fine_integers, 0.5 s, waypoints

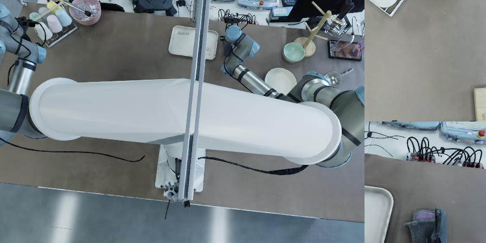R 799 -231 88, 50 -9 -86, 4 -99 13, 8. L 447 805 284, -3 2 -100, -5 -100 -2, 87. Camera -213 -11 1449, 31 2 -95, 10 -100 1
79927,-23068,8766,29216,1124,7861,834,44708,80535,28427,-31232,806,479,8747

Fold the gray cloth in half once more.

79753,-19184,6698,28792,1288,7726,0,44708,80534,28427,-31232,806,479,8748
